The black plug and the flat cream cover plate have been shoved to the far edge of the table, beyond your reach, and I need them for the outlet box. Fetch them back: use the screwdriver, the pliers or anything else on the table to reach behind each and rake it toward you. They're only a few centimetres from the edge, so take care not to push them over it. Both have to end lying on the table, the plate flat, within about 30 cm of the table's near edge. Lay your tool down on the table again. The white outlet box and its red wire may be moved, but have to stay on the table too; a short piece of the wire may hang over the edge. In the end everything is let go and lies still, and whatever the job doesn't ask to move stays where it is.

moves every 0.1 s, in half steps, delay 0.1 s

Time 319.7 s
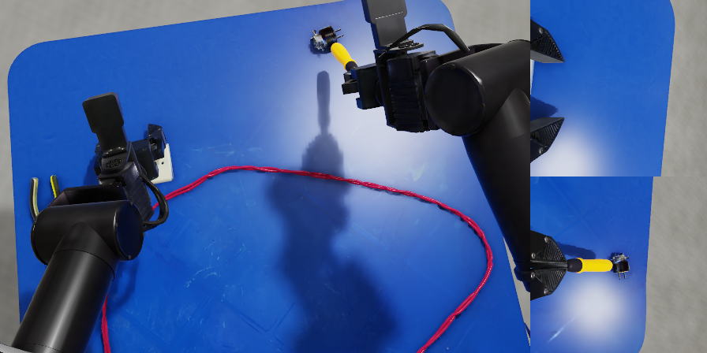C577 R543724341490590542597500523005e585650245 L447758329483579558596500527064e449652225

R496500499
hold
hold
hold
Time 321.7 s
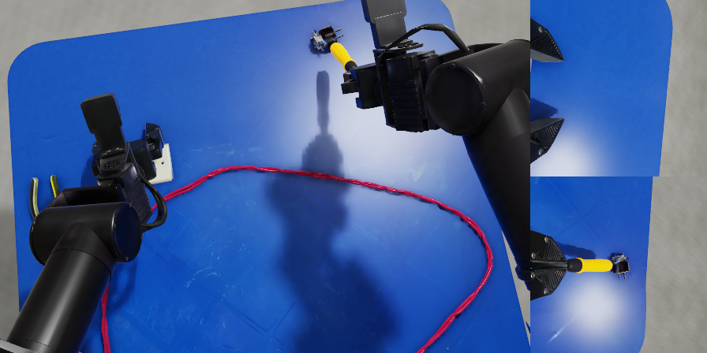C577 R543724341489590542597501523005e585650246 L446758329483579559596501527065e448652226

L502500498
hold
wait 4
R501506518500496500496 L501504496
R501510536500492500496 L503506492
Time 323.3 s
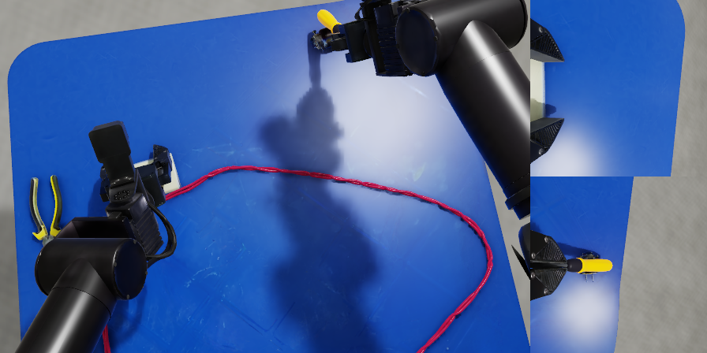C577 R539728360487590541596501529005e578637265 L450758318483578560596500528065e443655213

R489520521502498500496 L519510426
R490522513 L519512424
R496526501504498501496 L519512426
R496526497506500503496 L519510426
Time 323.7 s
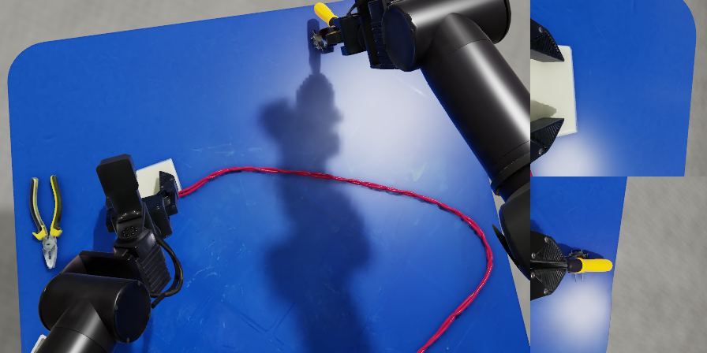C577 R538732365487589543596500530005e573633269 L454758306482578560596500528065e440655202

R497530490504500503496 L519510424
R500532486504498501496 L519510424
R497516481498498500496 L519510424
R502504472490500499496 L522512422
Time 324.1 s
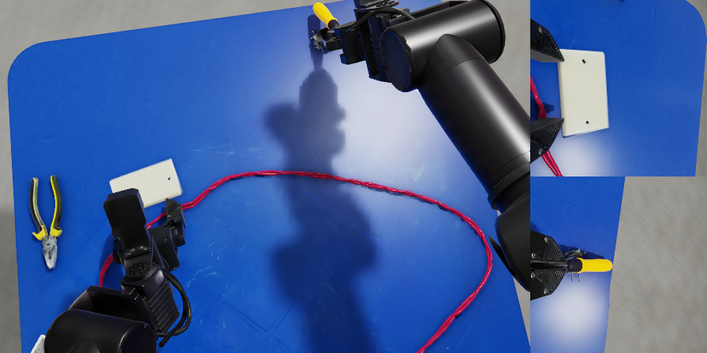C577 R538736364486587547595500530005e573635268 L457757294482577561596500528065e438655192

R505492479488502498496e517492509 L522514420
R507492477488504496496e515488510 L522514420494502499500e508494445
R513490480489502492496 L520514420494502499500e508492445
R505490481488500496496 L519506428
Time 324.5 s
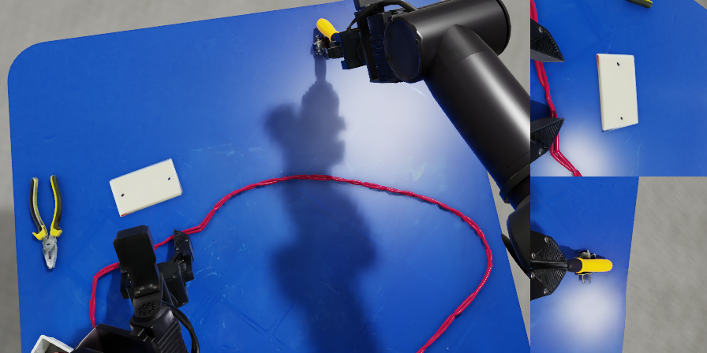C577 R540735359489591539596500528005e575634268 L461758281483578560596500527065e438654183

R503490480488502498496 L521508424
R503488480490504497496 L519510424
R501490478492504499496 L522510422
R500494476492502499496 L522510420
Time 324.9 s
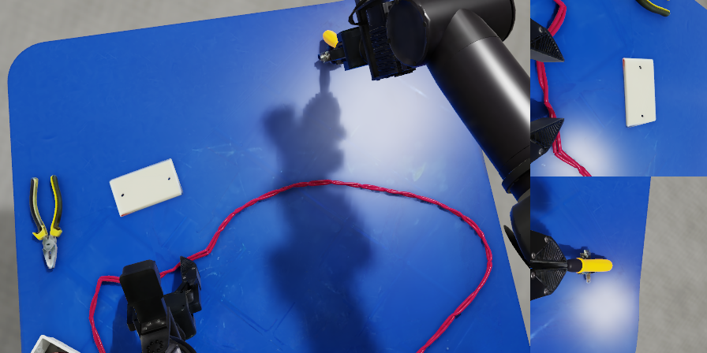C577 R541733355492594532597500526005e576633269 L464757269483578561596500528065e439652175

R505502482 L514512443
R503502482 L513512449
R503502478500502502496 L514510447
R505506477 L514512443
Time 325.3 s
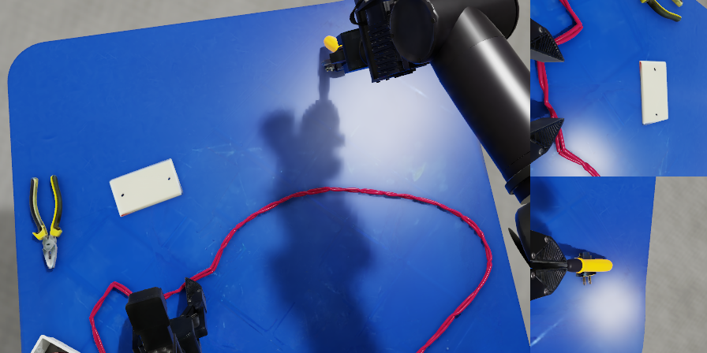C577 R541732352493595530597500525005e577634268 L466757261483578561596500528065e439650170

R503508482e517504494 L510512459
R500506486e514500498 L510512461e511494481
R507502491 L510512461
R501500490 L510512461
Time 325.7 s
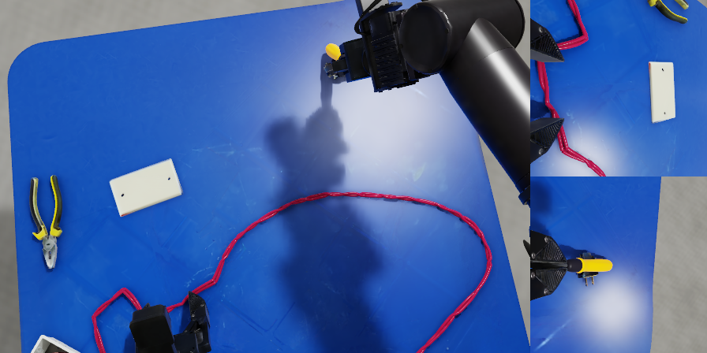C577 R542733349492595530597500524005e581636266 L467757256483577561596500527065e440649166

R500504486498502500496 L511512465
R502504488 L511510465
R500504488 L511510465
R500504488 L511512465
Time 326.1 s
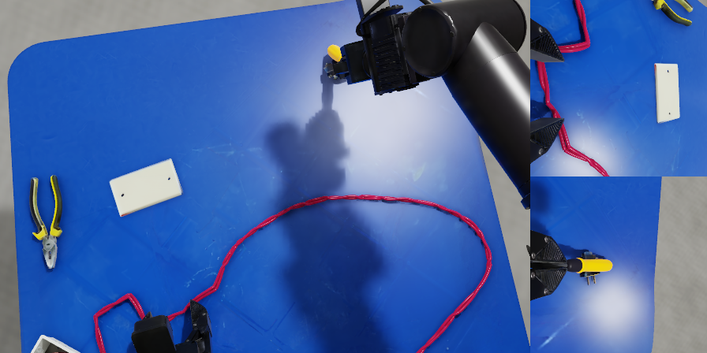C577 R542732348493595530597500523005e582637265 L468757252483578561596500528065e440649164

R502504488 L510510471
R501504490 L507510477
R501504494 L507510481
R501504496 L507510483
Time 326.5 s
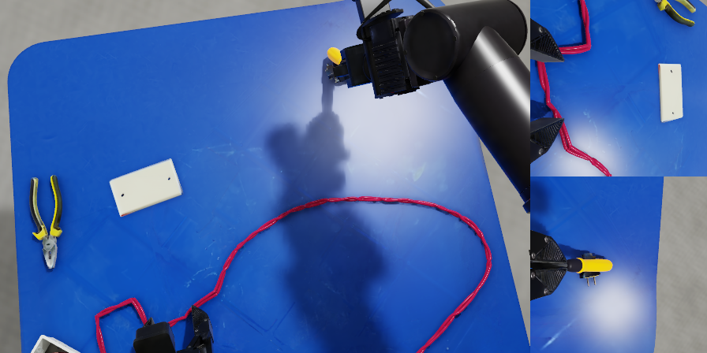C577 R542733347493595530597500523005e583637264 L469757251483578560596500528065e440648163

R499502496 L507510483
R499502496 L507510483
L507510483
L507510483
L507510483
L507510483
R504500501500496500496 L507496483
R508500501500492500496 L507482483
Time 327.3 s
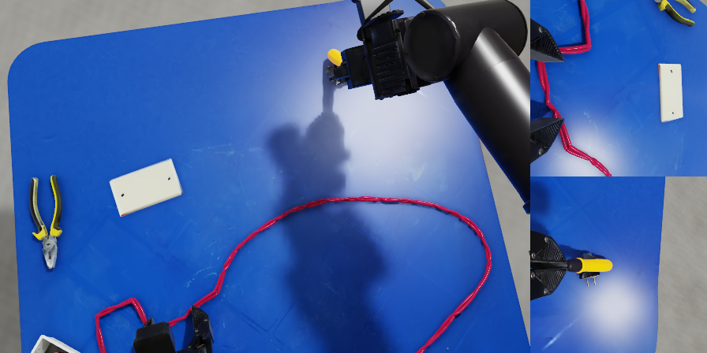C577 R542733346492595530597500524005e583637264 L469757250483578560596500528065e440648163

R514498504500492498496 L499470506
R513496506502492498496 L491462531
R510496499 L482470556
R509496493500500500496 L477480573
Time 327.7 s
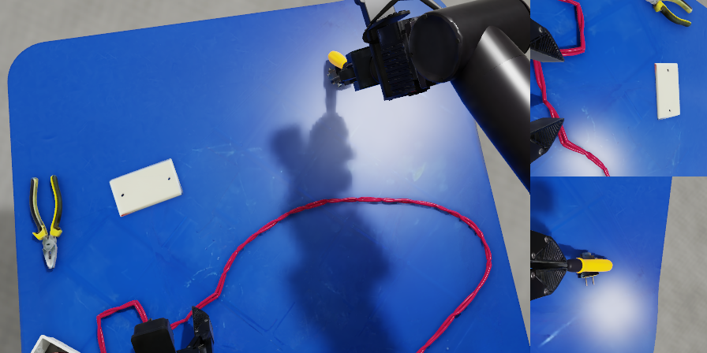C577 R544733346491595529596500529005e585637264 L469752251484580558596500527065e437646163

R506500487 L477484575
R506500489500502500496 L477486575
R506502489 L478488578
R506502487500502500496 L478488584
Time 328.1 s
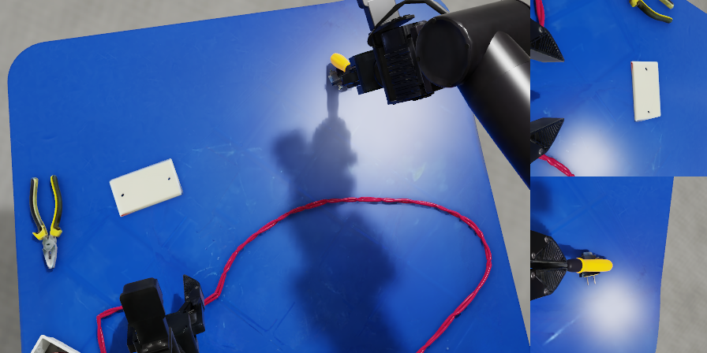C577 R545733344491595529596501529005e587638262 L465750264483580558596500527065e435649169

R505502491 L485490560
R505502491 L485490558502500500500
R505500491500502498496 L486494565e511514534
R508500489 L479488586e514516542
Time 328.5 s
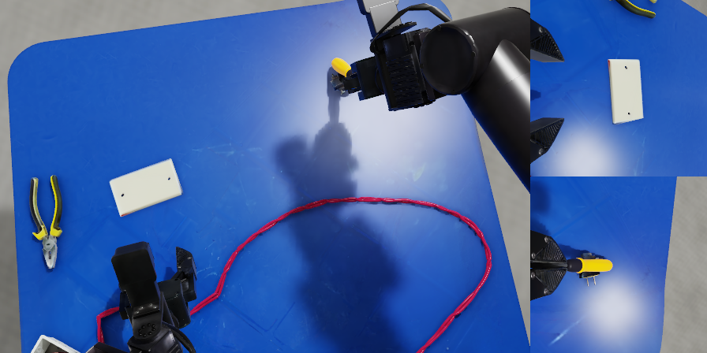C577 R545733342491595530596500528005e588639260 L462749275484580558596501526065e435651176

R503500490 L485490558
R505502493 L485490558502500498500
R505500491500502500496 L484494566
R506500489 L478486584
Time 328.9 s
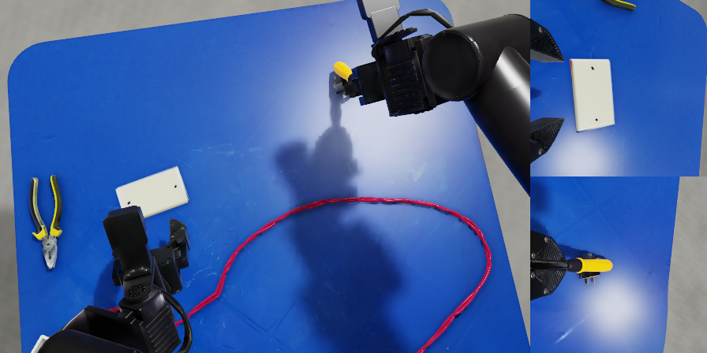C577 R546733340491595530596500527005e590640259 L459749287484580558597500526065e436653183

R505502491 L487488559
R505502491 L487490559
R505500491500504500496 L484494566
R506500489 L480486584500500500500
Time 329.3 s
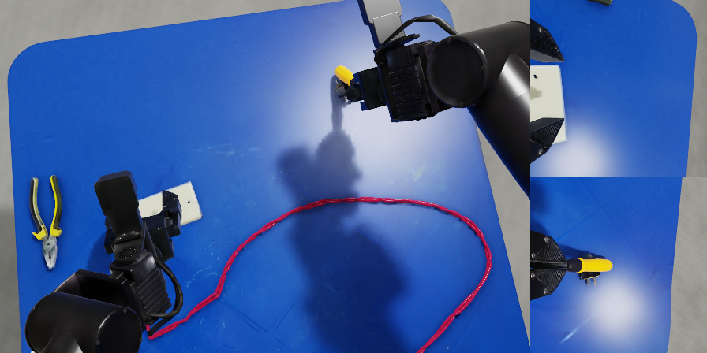C577 R546733338492595530597500526005e591641257 L456748298484580558597500526065e437655192

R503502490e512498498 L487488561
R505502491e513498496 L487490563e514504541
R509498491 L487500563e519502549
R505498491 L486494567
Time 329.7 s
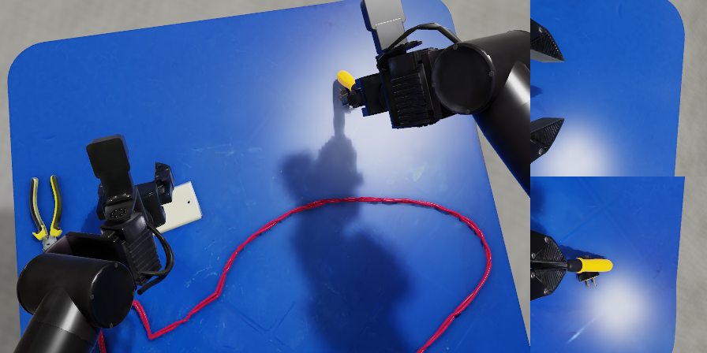C577 R547733336492595530597501525005e593642255 L453748310485581557597501525065e438655202

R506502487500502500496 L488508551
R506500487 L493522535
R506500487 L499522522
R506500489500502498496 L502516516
